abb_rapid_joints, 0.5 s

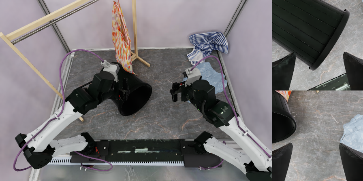R joints 38 45 52 -34 16 9, 232 -175 272, 86 32 -40, 34 -94 -4, 84. L joints -46 60 68 -46 -15 -25, 224 114 275, 71 -37 -59, -32 -93 19, 84. Camera -178 7 963, 50 4 -87, 0 -100 -4
T_ROB_R: MoveAbsJ [37.9,44.5,52.4,-33.5,15.6,9.5], vmax, fine, tool0;
T_ROB_R: g_MoveTo 84.2;
T_ROB_L: MoveAbsJ [-46.2,59.9,68.5,-46.4,-15.0,-25.3], vmax, fine, tool0;
T_ROB_L: g_MoveTo 84.2;

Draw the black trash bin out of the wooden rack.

T_ROB_R: MoveAbsJ [31.3,53.0,52.1,-26.9,1.3,14.9], vmax, fine, tool0;
T_ROB_L: MoveAbsJ [-37.3,53.4,59.0,-40.9,-2.4,-28.1], vmax, fine, tool0;
